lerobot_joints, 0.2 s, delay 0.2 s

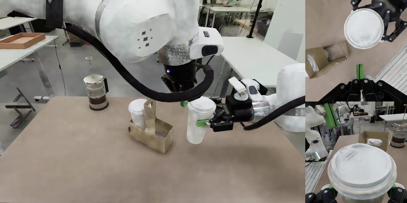R joints 85 -60 -76 -158 47 151 -118, 383 -140 192, 4 98 -17, 100 -4 0, 78. L joints -38 -9 -17 -116 3 126 -11, 334 -84 282, 25 -22 -94, -72 -70 -2, 0. Camera -64 5 569, 81 0 -58, 1 -100 1
{"right_j1.pos": 84.5, "right_j2.pos": -60.1, "right_j3.pos": -76.0, "right_j4.pos": -157.9, "right_j5.pos": 46.6, "right_j6.pos": 150.9, "right_j7.pos": -117.8, "right_grip.pos": 95, "left_j1.pos": -38.4, "left_j2.pos": -9.3, "left_j3.pos": -17.5, "left_j4.pos": -115.5, "left_j5.pos": 3.1, "left_j6.pos": 125.8, "left_j7.pos": -11.2, "left_grip.pos": 1}

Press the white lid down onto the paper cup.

{"right_j1.pos": 85.2, "right_j2.pos": -59.3, "right_j3.pos": -69.9, "right_j4.pos": -156.0, "right_j5.pos": 48.6, "right_j6.pos": 151.7, "right_j7.pos": -113.0, "right_grip.pos": 94, "left_j1.pos": -37.5, "left_j2.pos": -25.2, "left_j3.pos": -17.5, "left_j4.pos": -131.1, "left_j5.pos": 3.2, "left_j6.pos": 131.8, "left_j7.pos": -18.8, "left_grip.pos": 0}
